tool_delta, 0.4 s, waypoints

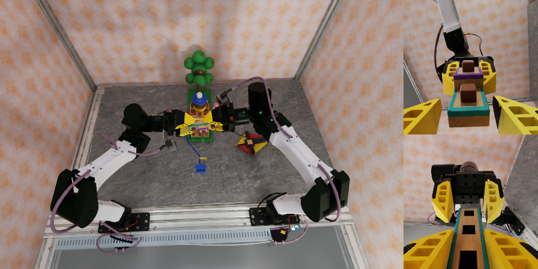R 21 605 418, -99 12 -11, 10 98 19, 31. L -29 610 411, 99 -9 -8, 10 97 20, 53. Camera 956, 0 85 52, 100 0 0

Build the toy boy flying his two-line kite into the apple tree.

R500500500500500500469 L501501500499500499458
